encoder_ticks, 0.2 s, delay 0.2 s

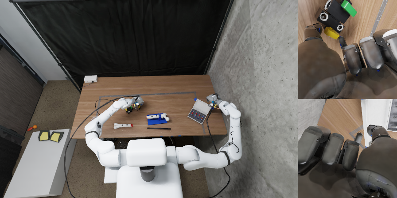R joints -69 -69 24 -80 -39 38 24, 517 -562 184, 14 -21 -97, -99 3 -15, 16, tips -58 -151 230, -56 -174 230, -30 -144 134, -9 -147 131, 10 -154 123. L joints 4 42 69 -84 51 -20 -22, 595 75 47, 15 20 -97, 80 -61 0, 44, tips -65 141 225, -64 196 226, -30 153 127, -9 155 123, 10 161 115. Camera -190 -2 1392, 54 -2 -84, -5 -100 -1
1264,1258,2317,1141,1599,2479,2318,16,-58,-151,230,-56,-174,230,-30,-144,134,-9,-147,131,10,-154,123,2094,2531,2831,1091,2633,1816,1797,44,-65,141,225,-64,196,226,-30,153,127,-9,155,123,10,161,115

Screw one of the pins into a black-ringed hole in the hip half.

1363,1211,2176,1198,1464,2619,2128,14,-58,-151,230,-56,-174,230,-30,-144,134,-9,-147,131,10,-154,122,2093,2531,2831,1092,2634,1816,1801,0,-61,150,223,-61,188,225,-30,153,127,-9,155,123,10,161,115
